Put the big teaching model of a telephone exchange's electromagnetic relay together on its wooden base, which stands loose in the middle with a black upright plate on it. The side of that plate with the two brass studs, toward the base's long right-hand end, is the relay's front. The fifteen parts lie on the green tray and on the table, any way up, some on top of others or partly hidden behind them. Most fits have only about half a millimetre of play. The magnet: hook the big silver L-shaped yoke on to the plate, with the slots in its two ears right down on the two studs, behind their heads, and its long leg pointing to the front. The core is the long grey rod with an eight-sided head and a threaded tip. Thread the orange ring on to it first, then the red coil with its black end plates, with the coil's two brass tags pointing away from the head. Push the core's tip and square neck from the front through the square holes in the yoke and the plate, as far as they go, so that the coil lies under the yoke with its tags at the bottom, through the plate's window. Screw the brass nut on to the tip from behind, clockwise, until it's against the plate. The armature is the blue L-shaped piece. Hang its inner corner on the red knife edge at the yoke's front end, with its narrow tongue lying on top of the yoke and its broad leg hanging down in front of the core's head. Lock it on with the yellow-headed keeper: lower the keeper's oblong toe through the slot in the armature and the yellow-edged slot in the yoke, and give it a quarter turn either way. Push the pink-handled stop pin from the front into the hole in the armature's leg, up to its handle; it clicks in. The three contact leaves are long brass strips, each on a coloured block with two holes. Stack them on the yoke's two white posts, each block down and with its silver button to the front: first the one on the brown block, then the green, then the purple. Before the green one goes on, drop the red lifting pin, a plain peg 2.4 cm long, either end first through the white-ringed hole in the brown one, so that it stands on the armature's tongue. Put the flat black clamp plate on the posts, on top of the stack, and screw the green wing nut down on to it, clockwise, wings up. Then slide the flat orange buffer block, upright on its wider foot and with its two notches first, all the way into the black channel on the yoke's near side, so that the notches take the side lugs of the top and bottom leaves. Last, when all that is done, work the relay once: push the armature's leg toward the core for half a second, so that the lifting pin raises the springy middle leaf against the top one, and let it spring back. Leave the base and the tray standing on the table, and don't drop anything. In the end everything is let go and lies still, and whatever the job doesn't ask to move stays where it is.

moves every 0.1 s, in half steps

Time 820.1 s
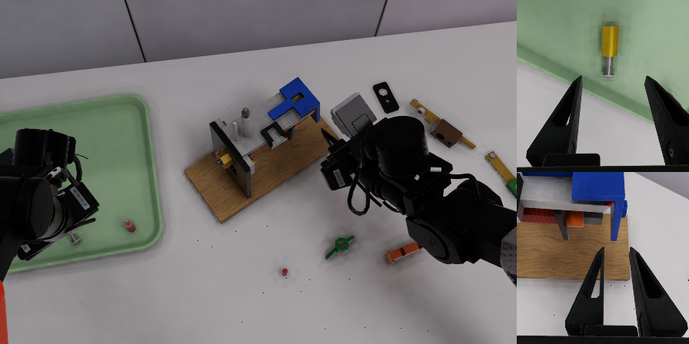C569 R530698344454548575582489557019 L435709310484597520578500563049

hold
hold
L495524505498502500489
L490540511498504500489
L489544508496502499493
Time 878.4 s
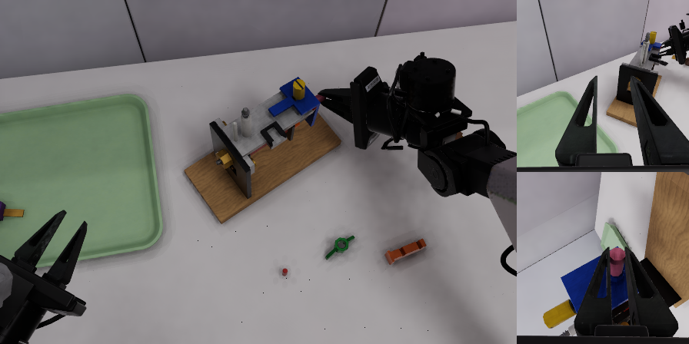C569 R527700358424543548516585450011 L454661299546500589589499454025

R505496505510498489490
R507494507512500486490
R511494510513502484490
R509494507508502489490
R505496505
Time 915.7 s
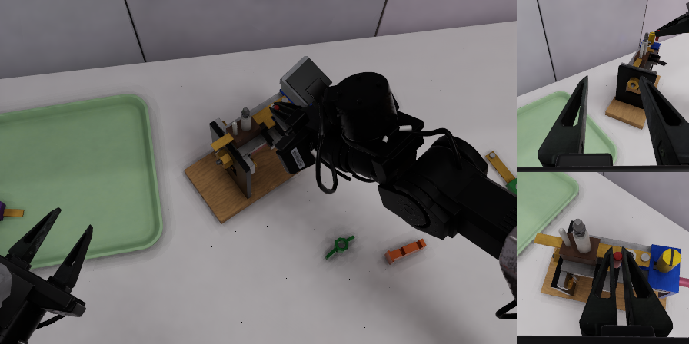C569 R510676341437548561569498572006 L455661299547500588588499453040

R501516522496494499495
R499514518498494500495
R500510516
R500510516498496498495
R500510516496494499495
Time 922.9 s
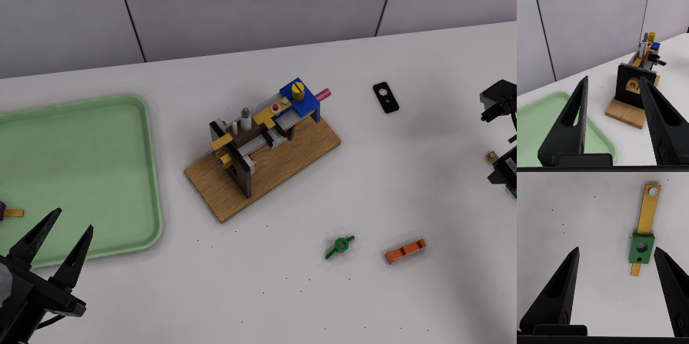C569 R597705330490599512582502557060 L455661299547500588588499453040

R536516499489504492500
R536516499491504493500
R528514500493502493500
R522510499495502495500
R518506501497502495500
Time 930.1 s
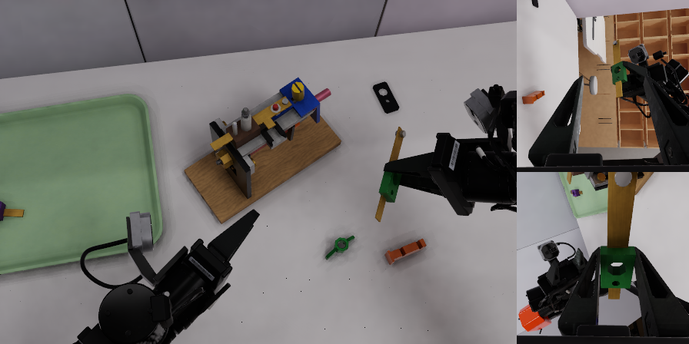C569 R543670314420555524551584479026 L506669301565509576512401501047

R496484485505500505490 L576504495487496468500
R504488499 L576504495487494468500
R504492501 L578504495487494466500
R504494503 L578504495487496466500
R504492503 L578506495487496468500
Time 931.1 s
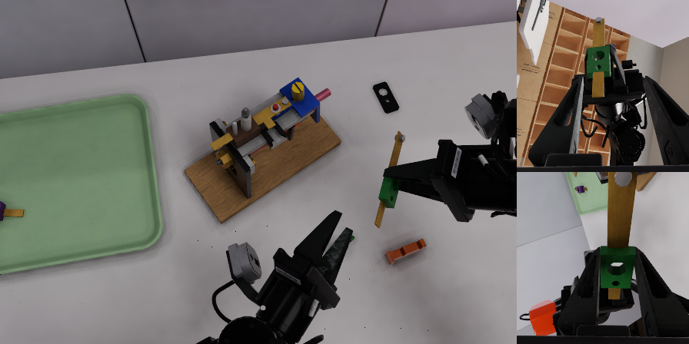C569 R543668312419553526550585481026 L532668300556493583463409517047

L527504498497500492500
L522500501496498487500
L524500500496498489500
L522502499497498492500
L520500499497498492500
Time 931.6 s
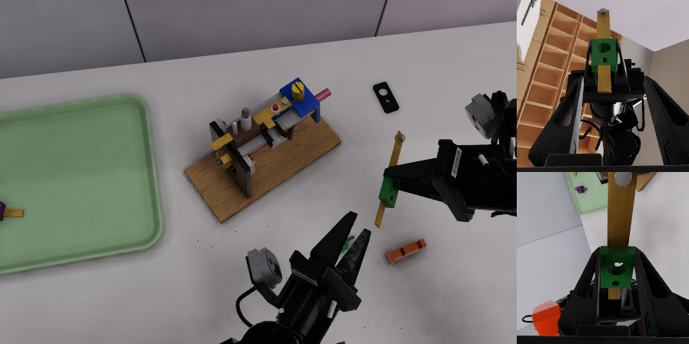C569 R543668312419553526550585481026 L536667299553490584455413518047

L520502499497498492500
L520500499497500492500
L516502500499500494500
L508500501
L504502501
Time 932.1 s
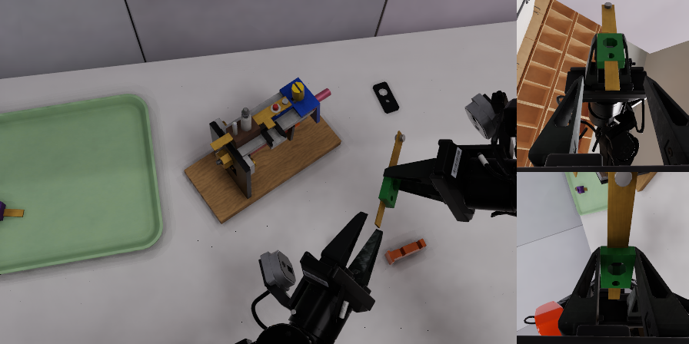C569 R543668312419553526550585481026 L539667299552489585451415519047

hold
hold
L510500516498500498493
L516498529498500498493
L513502532500498500495
L510504530
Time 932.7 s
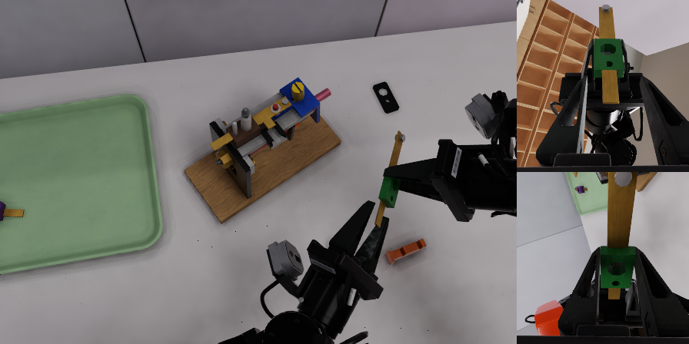C569 R543668312419553526550585481026 L541666303551488585449416519041

L511504524
L509502522
L506502517
L506502515
L506502515
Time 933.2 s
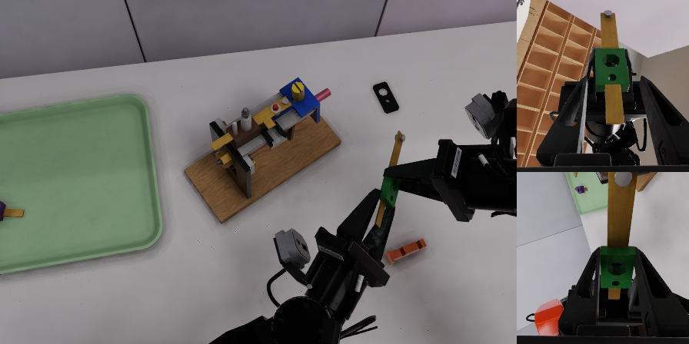C569 R543668312419553526550585481026 L543666307551488585449416519041

L506502517
L505502519
L504502513
L501502508
L499502504498500500460
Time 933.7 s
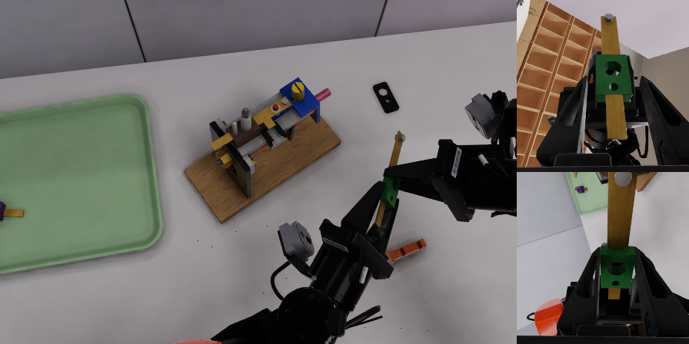C569 R543668312419553526550585481026 L544666309551488585449416519034

L499502504498500500460
L497502504500500500474
L497500504500500500476
L497502504500500502476
L497500504500500500476
hold
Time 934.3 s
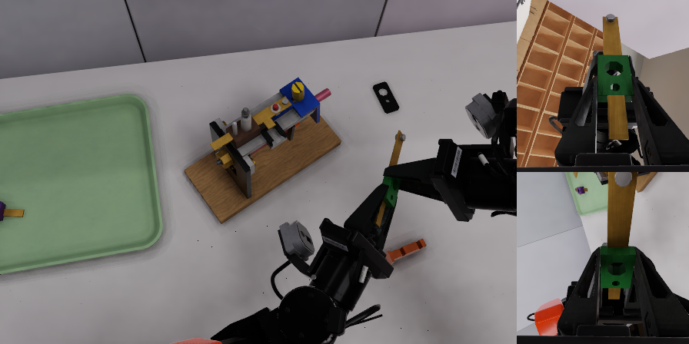C569 R543668312419553526550585481026 L545666309552488585449416520025

hold
hold
hold
R500502500498498500516
R500502500498498500516
R500502500500500500513
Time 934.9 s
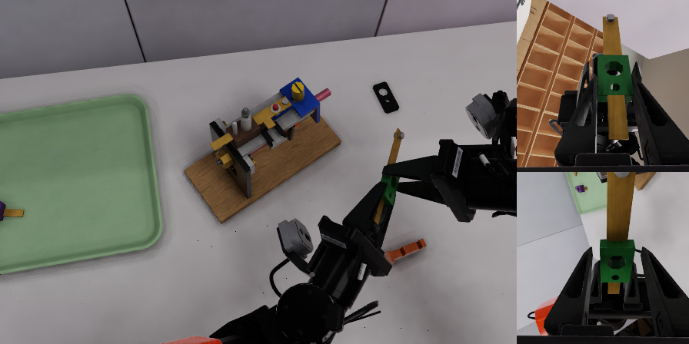C569 R543668312419553525550585481039 L544667310552489585449416520025

L503500494
L503500494
L503500496
hold
R521488495
R542474490
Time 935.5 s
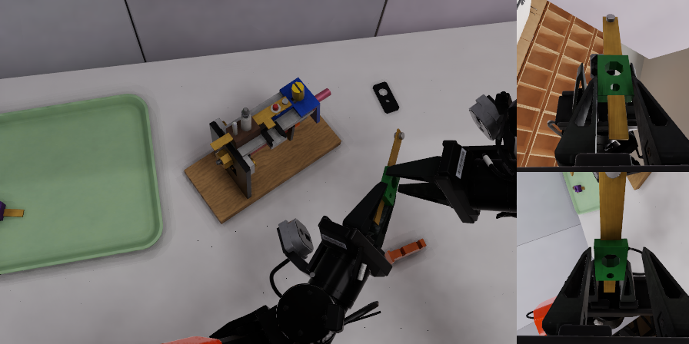C569 R546668312420554525551584480040 L544667310552489585449416520025

R552458488
R551454485
R534472491519500497500 L491494507510504514490
R518490499534500491500 L480490515518506527490
R513496496540500488500 L468486526520506529490
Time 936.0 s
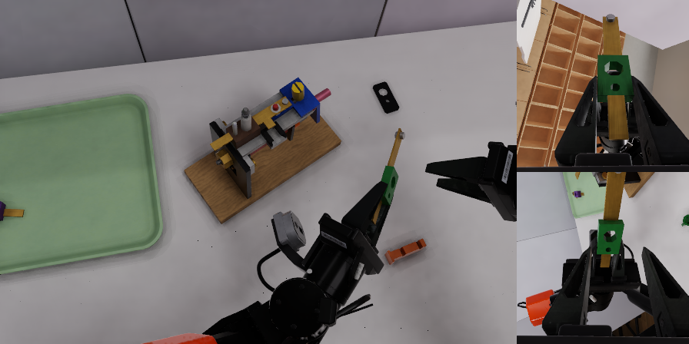C569 R555662311422553533554584492040 L543667310557489582461409515025

R511496494540498490500 L463482529520506527490
R511492494540498490500 L464482527522506528490
R513494494540498490500 L466484527522506530490
R513494494540498490500 L466482527520506527490
R513494496540500488500 L466480527520508527490
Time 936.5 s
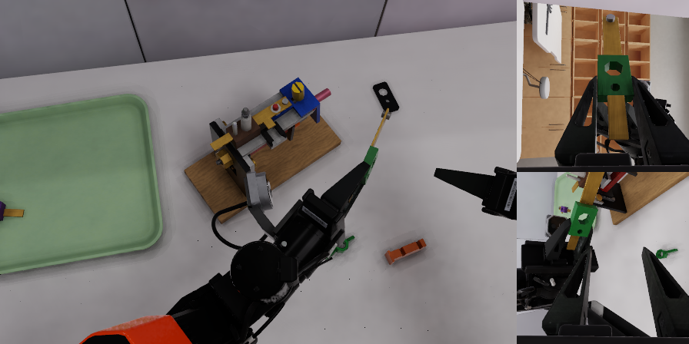C569 R558662311427547549562575521040 L538665315566491575488401499025

R515494496540500488500 L466480527522508528490
R515494496540500490500 L465480529522506528490
R515494496540500490500 L465480529522506528490
R515494496540500490500 L464480527522506528490
R514494498540500490500 L464480527523506526490
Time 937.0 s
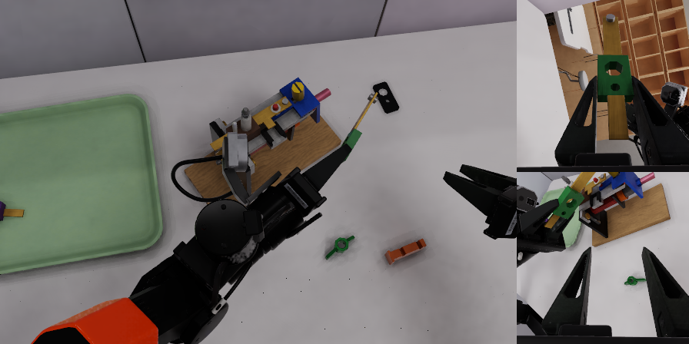C569 R561662312430535563569557545040 L531663320574497567515403480026

R514496498540500488500 L464480527523506526490
R514496498538500487500 L464484527522506528490
R515496496538500489500 L464484527524506528490
R514496498540500490500 L464484525524506528490
R512496498540498490500 L464486525522506528490
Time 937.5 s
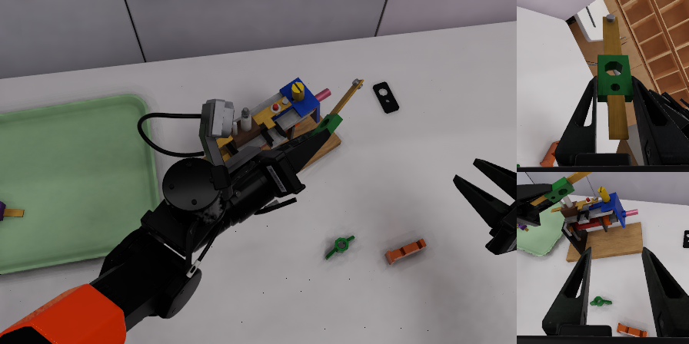C569 R564661312433518572573530561040 L525663325579505561537417459026

R512498498538498489500 L464488525523506526490
R514498498538498489500 L464490525524506526490
R514500498536500487500 L464498525524506528490
R512502500536500487500 L464502525522506528490
R506500499521498495500 L462502523523506526490
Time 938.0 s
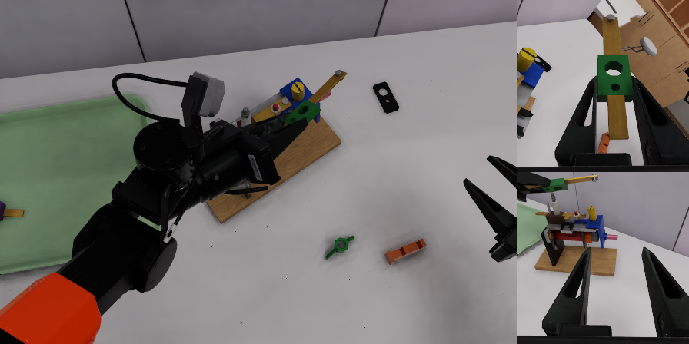C569 R567660313433501574574502567040 L517663330581513557552439440026

R502504500 L462504523524506526490
L460506522524506526490
L459508520524506526490
L457510518524504526490
L459512516525506524490
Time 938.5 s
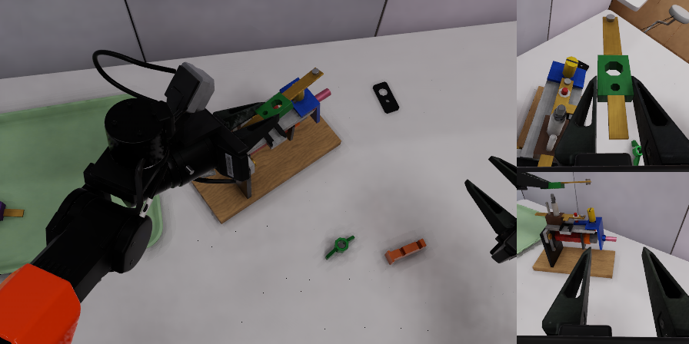C569 R567661312433500574574500567040 L509667333581520555559469426026

L461512515523506522490
L465510515520504517490
L472510512516502515490
L483506508509502509490
L485504506507502507490
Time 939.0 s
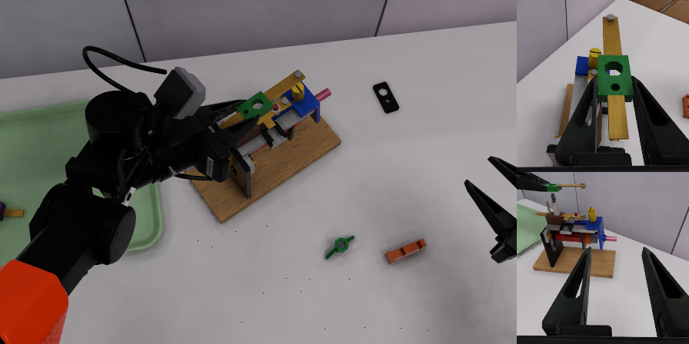C569 R567661312433500574574501567040 L503669335580524555559488420026

L485502508509502507490
L482504510509502509490
L483506508509502509490
L481504507511502508490
L485504506507502507490
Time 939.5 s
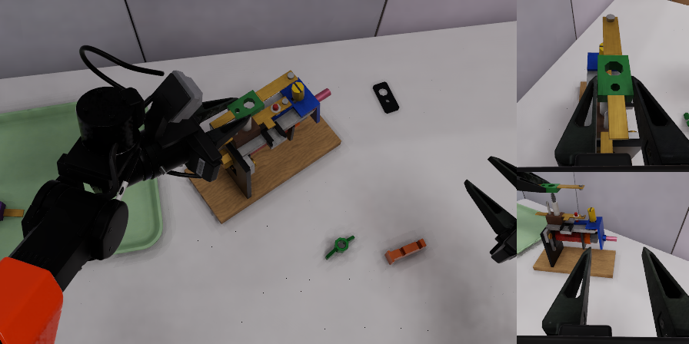C569 R567661312433500574574501567040 L500671337579525555557499418026

L489502504
L495500503
L495496503
L496498501
L496496501
hold
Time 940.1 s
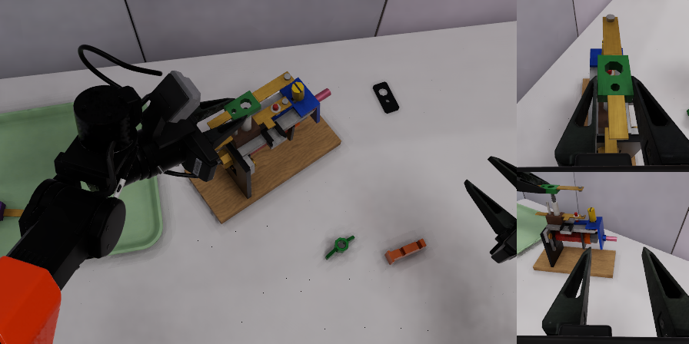C569 R567661312433500574574501567040 L499671337579526555557500418026

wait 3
L502506500
L502512498
L502516498
L503520496
L502520498
L502520498
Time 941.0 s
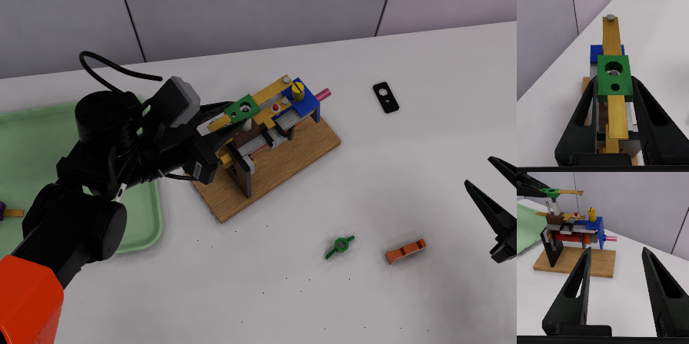C569 R567661312433500574574501567040 L499674337579526555557500418026

L500520498
L500522498
L498514498
L496508497
L501504496
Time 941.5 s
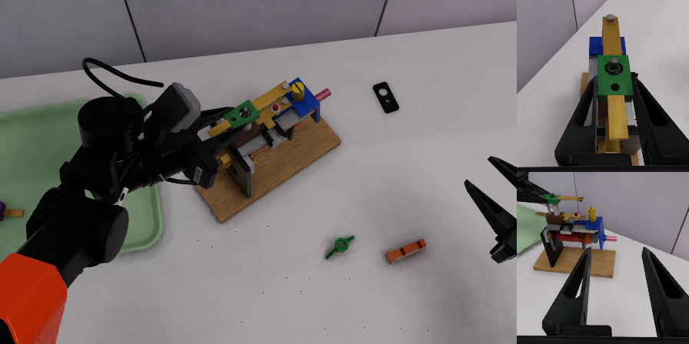C569 R567661312433500574574501567040 L499677336579526555557500418026

L507504495
L508504497
L510506501
L506506503
L499508504
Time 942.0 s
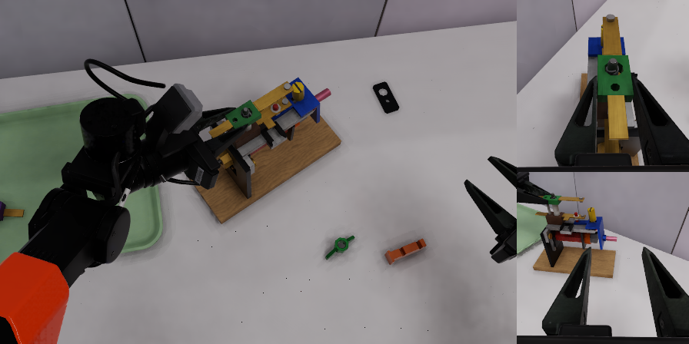C569 R567661312433500574574501567040 L499677336579526555557500418026

L498506502
L494506499
L499506494
L503508492
L507512495
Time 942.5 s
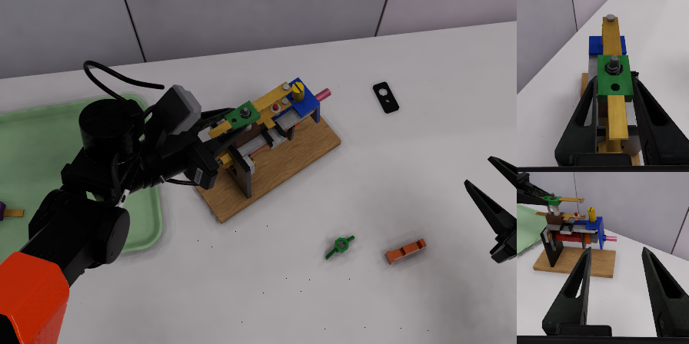C569 R567661312433500574574501567040 L499678337580525555557501418026

L509514495496502499490
L504514499
L500512502
L500508502
L500508500
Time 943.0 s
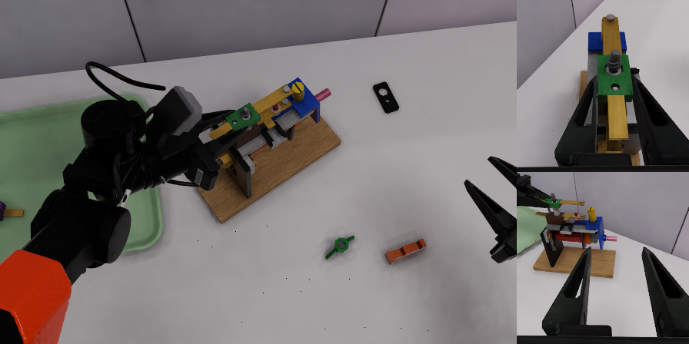C569 R567661312433500574574501567040 L499679337580526555556500417026

L500506500
L500506500
L500506500
L500506500
L500504500
hold
L502508500
L502514500
L502518498
L502516498
L502514500498498500490
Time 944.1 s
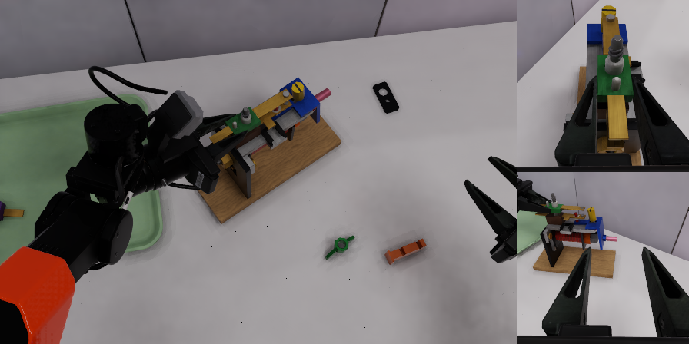C569 R567661312433500574574501567040 L499683337580526554556499417026

L498510500
L500506500
hold
hold
L500496498
L500496500
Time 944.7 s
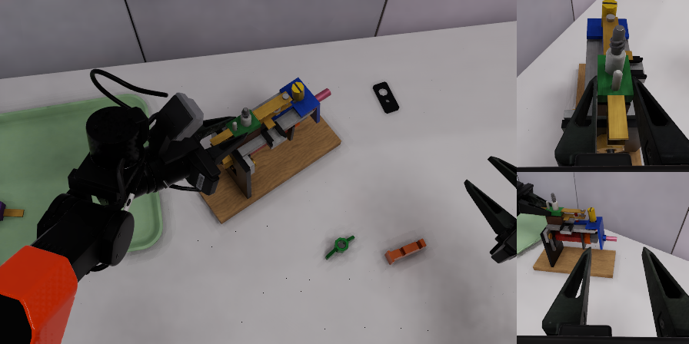C569 R567661312433500574574501567040 L499684337580527554557498418026

hold
L500498500500500500516
L500498500500500500516
L500498500500500500513
hold
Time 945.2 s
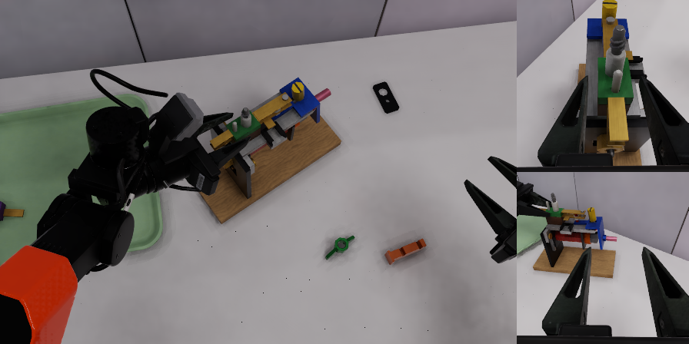C569 R567661312433500574574501567040 L499684337580527554557498418040

hold
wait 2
L482492485
L464484472
L450478466
L448476466
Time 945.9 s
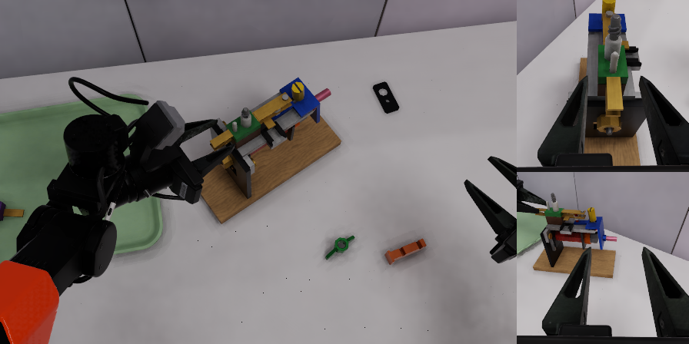C569 R567661312433500574574501567040 L493682332579527555557498418040

L447472464502496512520
L443468461502490525520
L453462465503490523511
L448462466502494527500
L439478465497496534500
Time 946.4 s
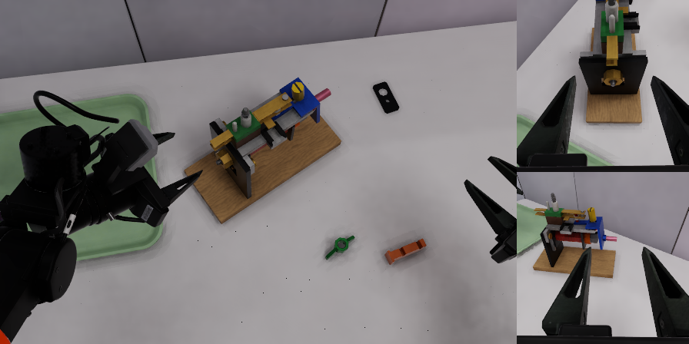C569 R567661312433500574574501567040 L480678323569544557560510420059

L457484479497496520500
L458492484497498520500
L444510482493502531500
L432518482489502537500
L433522488487502536500
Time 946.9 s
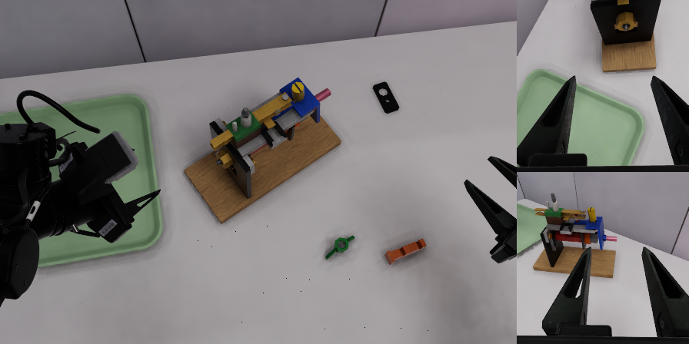C569 R567661312433500574574501567040 L467679318555564554555521419059

L435530490487502536500
L436534493487504536500
L436536493485504534500
L436538493485504534500
L436540493485504536500
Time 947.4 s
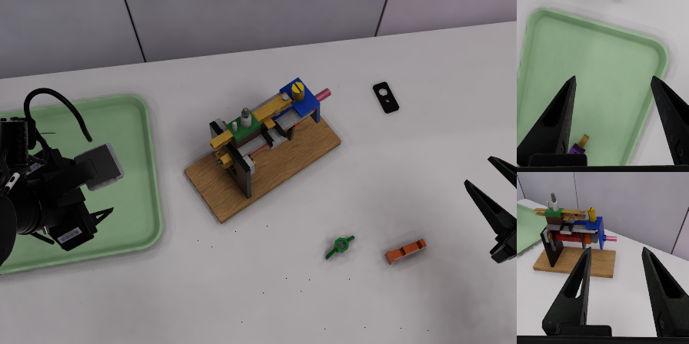C569 R567661312433500574574501567040 L450687315533584544543529414059

L438540493485506536500
L438538493485506534500
L438538493483506534500
L438540493483506534500
L441542491483506534500
